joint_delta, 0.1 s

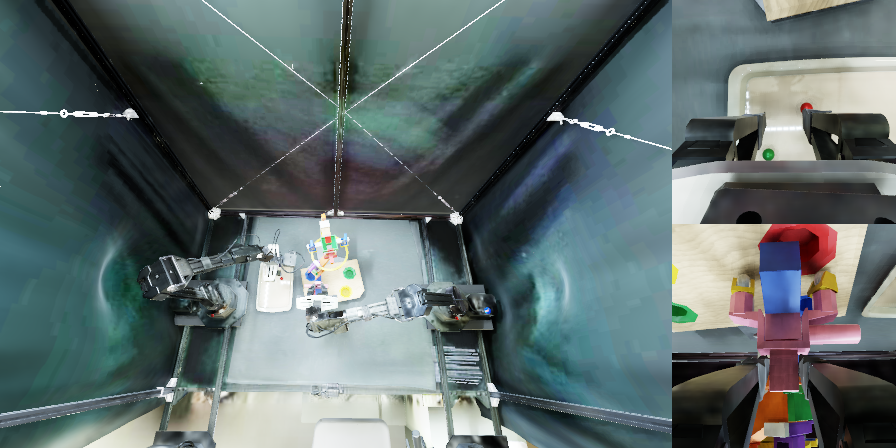R joints 11 42 -30 -45 88 -73, 55 68 119, 71 3 -70, -2 100 2, 19. L joints 35 -13 50 -12 42 44, 136 237 62, -1 -25 -97, -100 1 1, 29. Camera -218 19 1240, 44 -2 -90, 1 -100 2

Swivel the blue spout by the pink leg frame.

R494549410508561503481 L500500500500500500501
